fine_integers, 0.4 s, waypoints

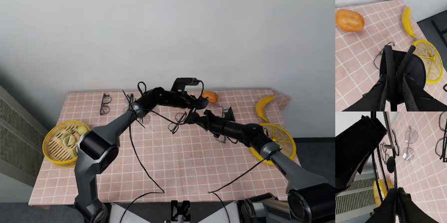R 304 -98 227, 55 71 -44, -21 -40 -89, 3. L 383 -99 238, 31 -74 -60, -52 -66 54, 18. Camera -121 19 923, 56 0 -83, -1 -100 -1
30389,-9847,22706,-19747,5904,-4554,255,38313,-9913,23820,22435,-4933,6640,1836

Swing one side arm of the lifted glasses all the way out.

30360,-9886,22667,-19786,5896,-4601,0,37504,-11529,24841,22454,-4902,6618,2840
